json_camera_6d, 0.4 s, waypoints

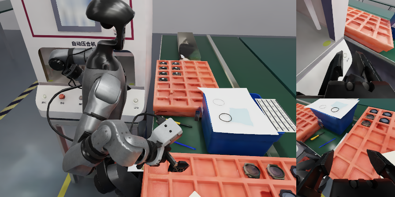R 76 150 543, 70 24 67, 49 52 -70, 80. L -104 -57 1035, 83 15 53, 46 36 -81, 30. Camera 606, 0 -83 -55
{"right": {"position": [0.076, 0.150, 0.543], "rotation": [0.519, -0.820, -0.242, 0.492, 0.518, -0.699], "gripper": 0.080}, "left": {"position": [-0.104, -0.057, 1.035], "rotation": [0.311, -0.921, -0.233, 0.457, 0.360, -0.813], "gripper": 0.030}}

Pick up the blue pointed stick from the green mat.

{"right": {"position": [0.076, 0.150, 0.543], "rotation": [0.519, -0.820, -0.242, 0.493, 0.518, -0.699], "gripper": 0.080}, "left": {"position": [0.033, -0.036, 0.960], "rotation": [0.293, -0.852, -0.433, 0.012, 0.456, -0.890], "gripper": 0.030}}
